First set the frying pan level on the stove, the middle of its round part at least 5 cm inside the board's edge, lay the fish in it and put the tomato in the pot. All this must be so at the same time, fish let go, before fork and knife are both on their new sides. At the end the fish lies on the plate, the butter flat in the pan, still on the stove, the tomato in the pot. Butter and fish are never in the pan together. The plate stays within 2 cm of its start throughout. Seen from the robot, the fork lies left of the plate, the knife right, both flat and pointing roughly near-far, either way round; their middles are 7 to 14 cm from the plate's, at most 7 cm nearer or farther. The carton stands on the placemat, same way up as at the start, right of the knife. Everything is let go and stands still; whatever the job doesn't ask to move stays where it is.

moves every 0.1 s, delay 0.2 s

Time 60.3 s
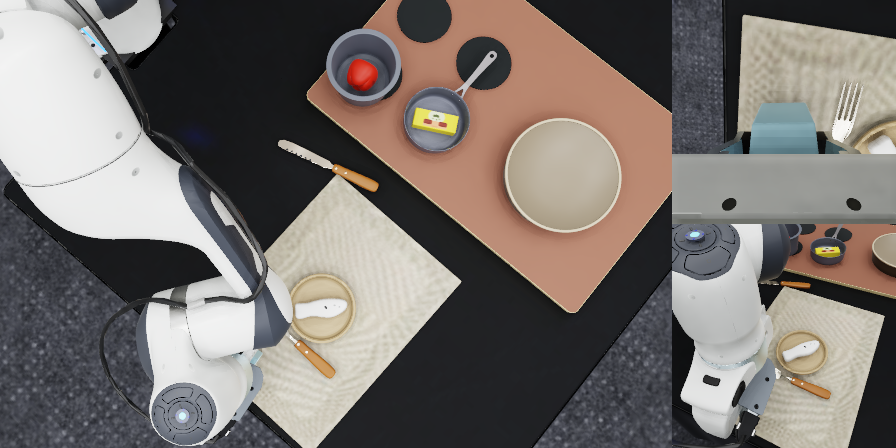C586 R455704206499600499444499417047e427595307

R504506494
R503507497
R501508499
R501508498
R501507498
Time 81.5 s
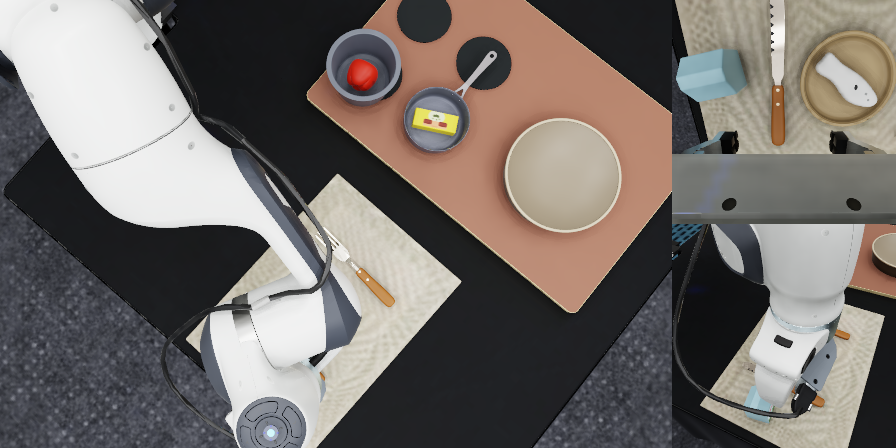C586 R479695207499600500429500430079e434599308

hold
hold
hold
hold
hold
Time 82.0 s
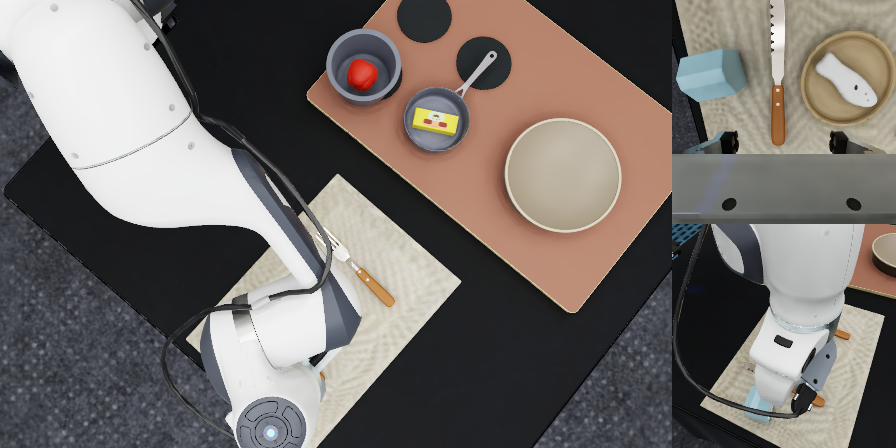C586 R479695207499600500429500430079e434599308

done
